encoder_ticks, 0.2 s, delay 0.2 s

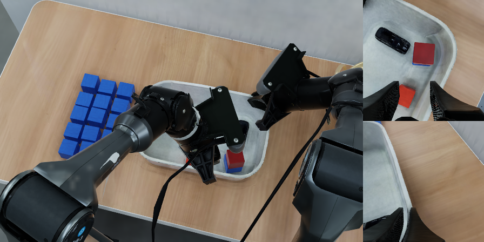R joints -10 111 -68 52 60 -105, 379 -50 68, 15 66 -73, 94 -33 -11, 10. L joints -21 80 -45 -20 48 52, 236 11 91, 14 -33 -93, -87 -49 4, 39. Camera -115 -28 959, 41 11 -90, 26 -97 0
1931,3314,1272,2635,2727,853,10,1804,2953,1538,1826,2588,2641,39

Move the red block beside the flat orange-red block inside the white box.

1931,3314,1272,2635,2727,853,5,1741,2990,1497,1825,2569,2630,38
